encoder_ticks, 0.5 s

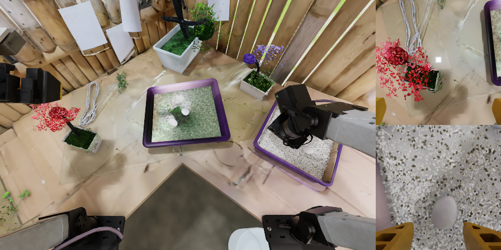R joints 10 82 47 -39 24 56, 287 -324 67, 31 -35 -89, -75 -66 0, 45. L joints 12 76 98 -84 7 12, 272 348 307, 46 -2 -89, -3 -100 1, 94. Camera 48 15 560, 49 0 -87, 0 -100 0
2164,2984,2578,1604,2320,2682,45,2184,2917,3159,1087,2127,2189,94

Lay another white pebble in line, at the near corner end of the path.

2158,2984,2576,1607,2346,2688,45,2184,2917,3159,1087,2127,2189,94
